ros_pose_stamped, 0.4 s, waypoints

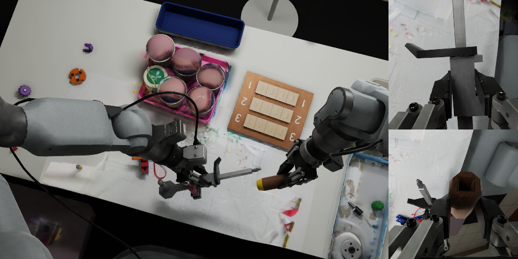R 315 -112 242, -43 28 -86, -89 -27 36, 28. L 290 51 105, -12 -60 -79, -90 -28 35, 24. Camera 142 42 1317, 22 6 -97, 26 -97 0
right_pose: {position: {x: 0.3149, y: -0.1120, z: 0.2420}, orientation: {x: 0.751, y: -0.604, z: -0.265, w: 0.027}}
right_gripper: {position: 0.0279}
left_pose: {position: {x: 0.2903, y: 0.0505, z: 0.1053}, orientation: {x: 0.790, y: -0.522, z: 0.119, w: 0.299}}
left_gripper: {position: 0.0240}

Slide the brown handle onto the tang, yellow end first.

right_pose: {position: {x: 0.3334, y: -0.1181, z: 0.2231}, orientation: {x: 0.749, y: -0.602, z: -0.273, w: 0.027}}
right_gripper: {position: 0.0000}
left_pose: {position: {x: 0.2902, y: 0.0503, z: 0.1053}, orientation: {x: 0.790, y: -0.522, z: 0.119, w: 0.299}}
left_gripper: {position: 0.0000}
